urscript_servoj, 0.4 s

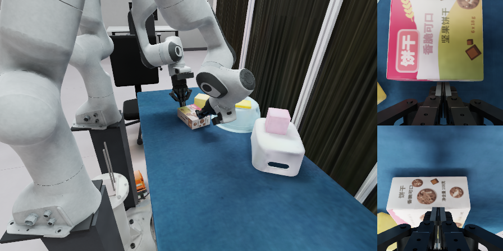R joints 21 27 5 -122 62 131 0, 444 102 70, -26 64 -72, -93 -35 3, 1. L joints -18 6 25 -155 -60 152 86, 383 271 45, 11 -35 -93, -93 -36 3, 1. Camera 256 -666 501, 14 84 -52, 99 -16 1
servoj([0.3618, 0.4626, 0.0833, -2.1326, 1.0808, 2.2814, 0.0026]) # right
rq_move(251) # right
servoj([-0.3223, 0.1113, 0.4341, -2.7120, -1.0511, 2.6611, 1.5006]) # left
rq_move(252) # left

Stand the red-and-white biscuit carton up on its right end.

servoj([0.3555, 0.5172, 0.1027, -2.0969, 1.1202, 2.3090, -0.0405]) # right
rq_move(254) # right
servoj([-0.3498, 0.1002, 0.4192, -2.7035, -1.0197, 2.6949, 1.4454]) # left
rq_move(255) # left
